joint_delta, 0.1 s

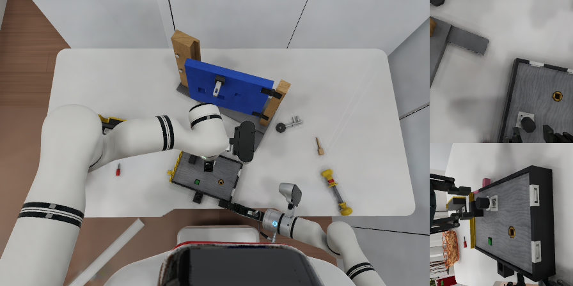R joints -19 113 -121 -73 -80 -47 149, 172 -22 27, 29 81 -50, -17 -47 -87, 22. L joints -83 -103 154 66 98 68 -158, 303 24 87, 1 0 -100, -100 9 -1, 34. Camera 147 19 872, 25 -1 -97, -2 -100 1

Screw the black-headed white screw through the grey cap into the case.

R500500500500500500500499 L499491497485497502451499
